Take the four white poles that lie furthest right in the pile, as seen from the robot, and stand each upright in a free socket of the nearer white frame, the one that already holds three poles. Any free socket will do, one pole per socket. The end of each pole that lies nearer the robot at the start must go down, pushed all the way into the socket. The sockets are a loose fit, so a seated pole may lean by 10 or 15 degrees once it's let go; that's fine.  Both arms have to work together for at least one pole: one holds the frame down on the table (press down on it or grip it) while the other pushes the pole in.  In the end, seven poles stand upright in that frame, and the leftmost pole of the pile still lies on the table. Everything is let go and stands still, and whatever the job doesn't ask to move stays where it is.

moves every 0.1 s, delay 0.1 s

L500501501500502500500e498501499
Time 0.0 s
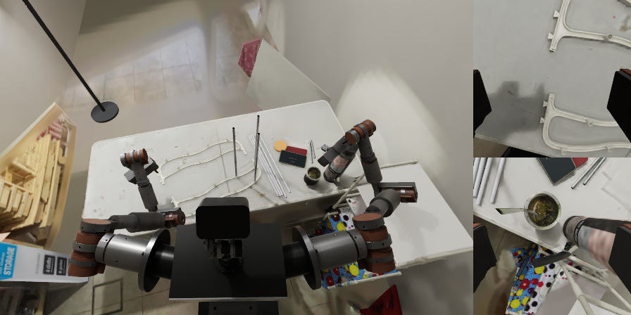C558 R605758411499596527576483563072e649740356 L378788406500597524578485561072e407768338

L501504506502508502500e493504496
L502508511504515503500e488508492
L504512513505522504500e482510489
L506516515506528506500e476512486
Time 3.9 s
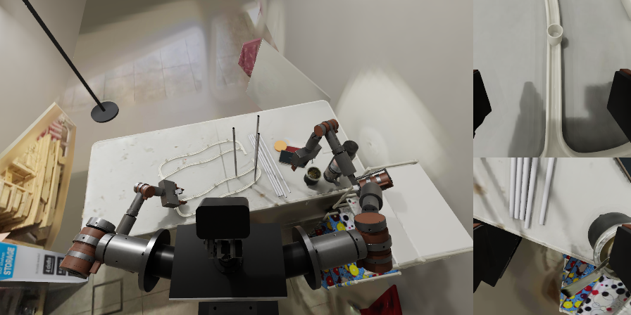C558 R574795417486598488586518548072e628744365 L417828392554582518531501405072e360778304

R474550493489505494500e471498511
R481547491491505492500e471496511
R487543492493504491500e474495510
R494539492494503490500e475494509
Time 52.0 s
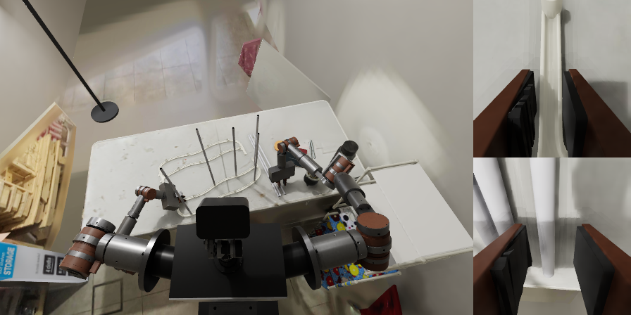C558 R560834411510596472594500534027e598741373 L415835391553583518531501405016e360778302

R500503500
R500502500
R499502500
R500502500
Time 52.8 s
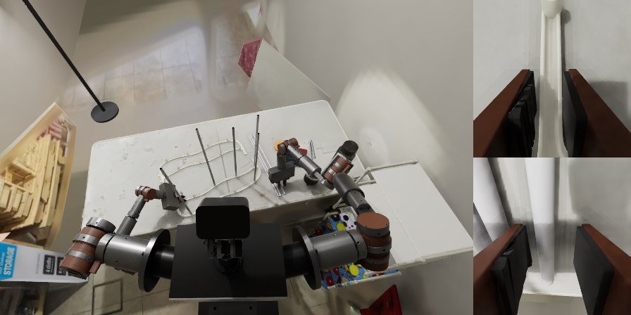C558 R561836411511596472594500535027e597742373 L415835391553583518531501405016e360778302

hold
hold
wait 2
R500500500500500500481
R500500500500500500481
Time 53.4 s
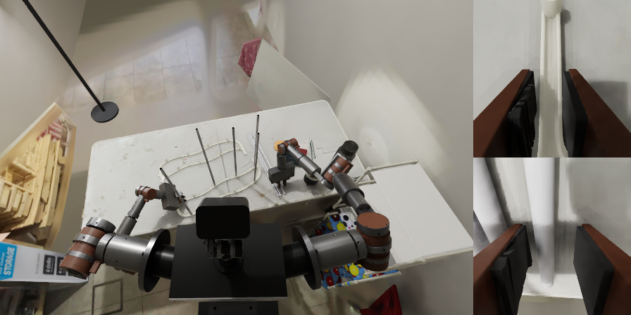C558 R561836411511595472594500535012e597742373 L415835391553583518531501405016e360778302

hold
hold
hold
hold
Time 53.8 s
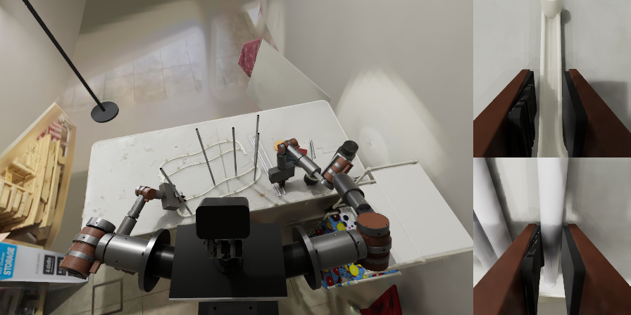C558 R561836411511595472594500535011e598742373 L416835391553583518531501405016e360778302

R500494499502500501500
R500488499503500501500
R500487499503500501500
R501490499503500501500
R499491497509500503500
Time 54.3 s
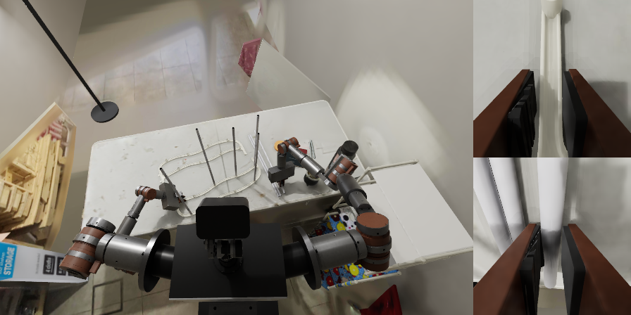C558 R559831410508597477594500535011e606743371 L416835391553583518531501405016e360778302

R499491495515500506500
R501492492516499506500
R501492491516499506500
R499491492517499506500
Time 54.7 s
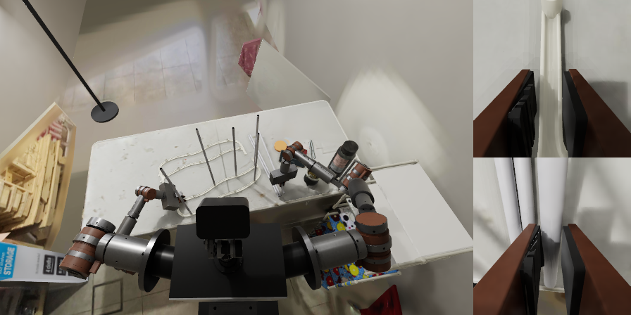C558 R557827408499600500594501535011e622746365 L416835391553583518531501405016e360778302

R501491492517500506500
R500491492517500506500
R500492491517500506500
R499491491517500506500
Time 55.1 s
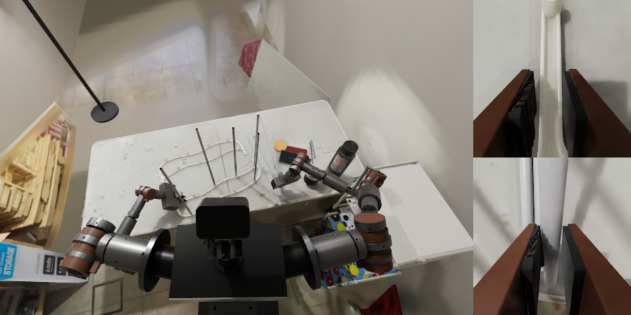C558 R557822406489596527594501535011e636748356 L416835391553583518531501405016e360778302

R499491491517500506500
R499491491517499506500
R499491490516499506500
R499491490516500506500
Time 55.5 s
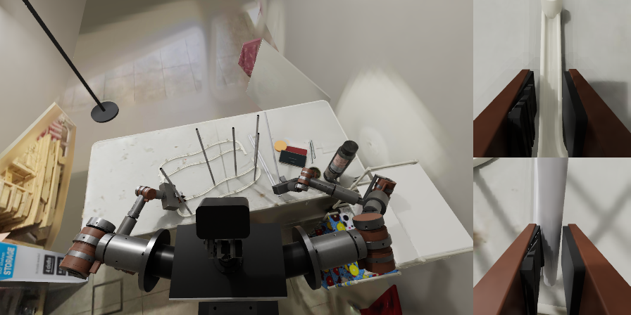C558 R556818403481584550594501535011e645751346 L416835391553583518531501405016e360778302

R499491491517500506500
R498492490517500506500
R498492489516500506500
R498492489516499506500e508509472
